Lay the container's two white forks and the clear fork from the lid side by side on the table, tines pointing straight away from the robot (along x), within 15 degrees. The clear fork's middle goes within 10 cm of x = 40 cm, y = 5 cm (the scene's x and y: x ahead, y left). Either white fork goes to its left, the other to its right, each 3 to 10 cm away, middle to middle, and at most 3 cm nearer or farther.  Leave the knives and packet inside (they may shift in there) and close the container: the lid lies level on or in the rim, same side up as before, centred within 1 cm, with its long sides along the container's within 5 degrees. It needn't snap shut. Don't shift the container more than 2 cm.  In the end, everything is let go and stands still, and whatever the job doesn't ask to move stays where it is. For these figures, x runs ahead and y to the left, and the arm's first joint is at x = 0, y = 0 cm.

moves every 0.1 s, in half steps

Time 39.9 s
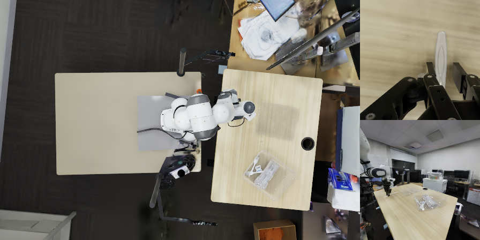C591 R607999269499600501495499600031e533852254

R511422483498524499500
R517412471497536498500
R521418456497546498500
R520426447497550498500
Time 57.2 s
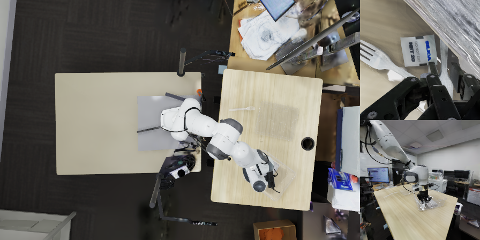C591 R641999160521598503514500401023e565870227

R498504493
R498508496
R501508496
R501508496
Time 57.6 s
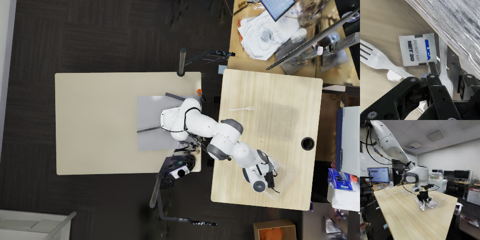C591 R640999159521598503514500401023e565870227

R501508496
R501508496
R501508496
R501508496
R500508497
R500508497
R500508497
R500508497
R498508499
R498508499
R498510499
R498510499
R498510499500500500493
R498510499500500500493
R498510499500500500489
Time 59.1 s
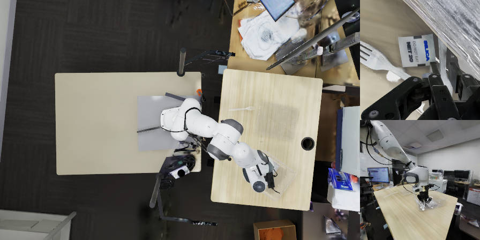C591 R641999159521598503515500401019e565870226

R498512499502500501493
R498512499502500501482
R498512499502500501482
R497512500502500501482
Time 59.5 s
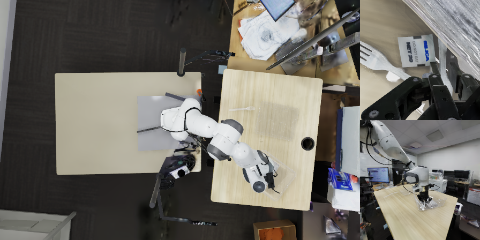C591 R641999159522598503514500401019e565870226

R497512500
R497512500
R497512500
R497512500
R497512500
R497512500
R497512500
R497512500
R497512500
R497512500
R497512500
R497512500
R497512500
R497512500
R505502504498496509490
R513494510496490515490
R519484517495480524490
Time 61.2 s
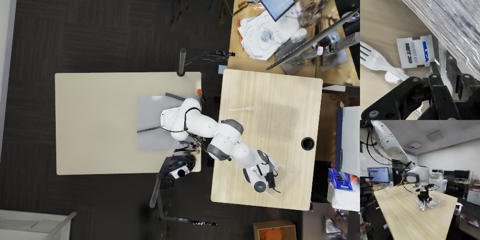C591 R642999159519598503518499402019e566871227

R525474527493472530490
R520472530491464528490
R512470527491460526490
R501470521490456523490
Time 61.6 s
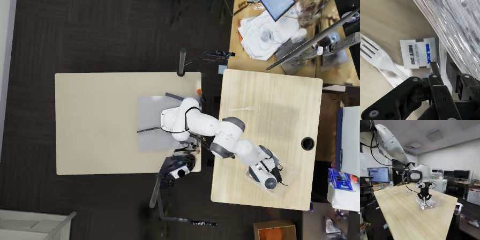C591 R646999163508600501536498407019e569872229

R495470519491452521490
R492470514491450518490
R490468513491448518490
R489450512495448514490
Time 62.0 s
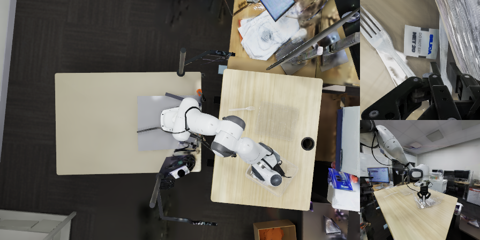C591 R646999165501600497558497419019e569872231

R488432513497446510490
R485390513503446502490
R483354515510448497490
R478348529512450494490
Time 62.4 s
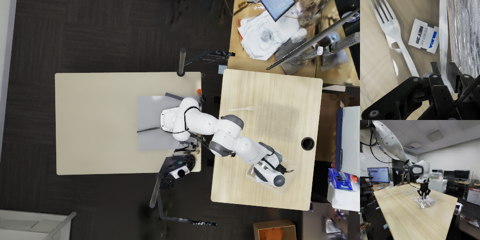C591 R647993165501600499578498437016e566869232

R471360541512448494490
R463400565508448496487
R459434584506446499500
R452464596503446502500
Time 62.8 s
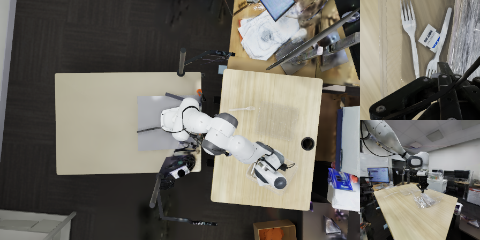C591 R646980171505600503592497460000e558863234

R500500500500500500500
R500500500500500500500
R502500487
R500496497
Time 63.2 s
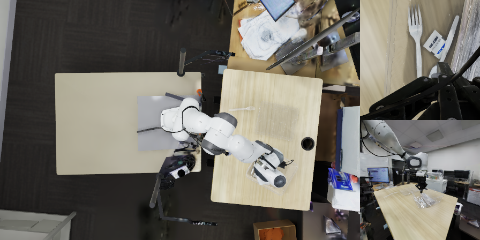C591 R646982173504600504593498463000e557862234

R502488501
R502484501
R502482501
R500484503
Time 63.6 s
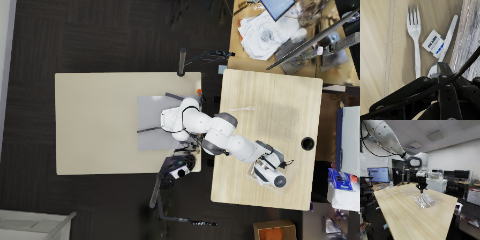C591 R646981172504600504593497463000e557863234

R498488503
R495490506
R494492505
R494496505
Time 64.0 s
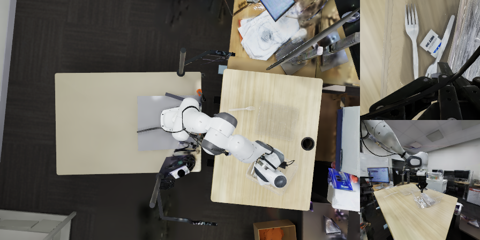C591 R647980172505600503593496463000e557862234

R491498506
R491502506
R492502507
R495502504
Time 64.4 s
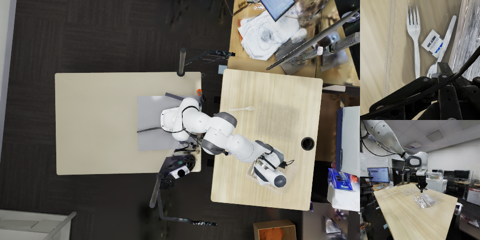C591 R646980173505600503593497463000e556862235

hold
hold
hold
hold
R504504498499508502522
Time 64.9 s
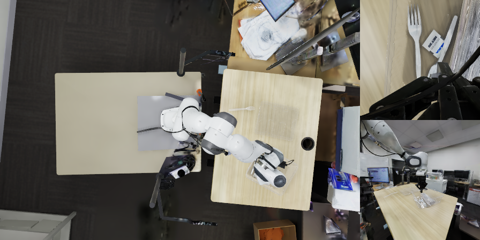C591 R646980173505600504593497463002e556862235

R510508497498514503522
R516518495496526505519
R523526490495532506510
R527544485494534508500
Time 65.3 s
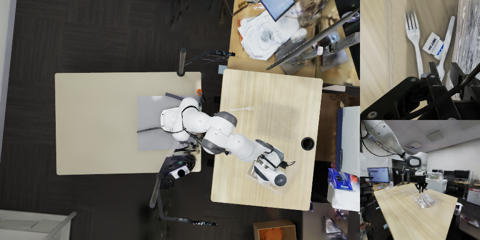C591 R647981174504600503588498453023e557862235

R530552477494532508500
R532556474492526507500
R531546473492520504500
R527540475493512502500
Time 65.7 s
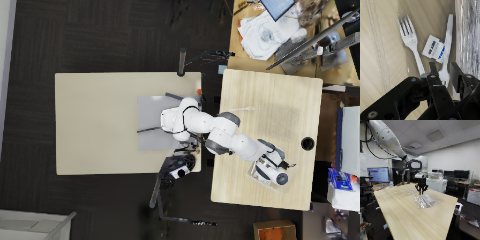C591 R648987174500600503582501442022e562865235

R524534475493508500500
R523532477493504500500
R521532479494504498500
R522532481494502498500
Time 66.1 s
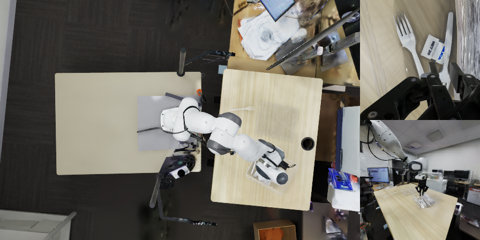C591 R648990173500600502581502441022e564867234

R523532483494502498500
R523530483494502498500
R522524484494502498500
R522520484495502496500
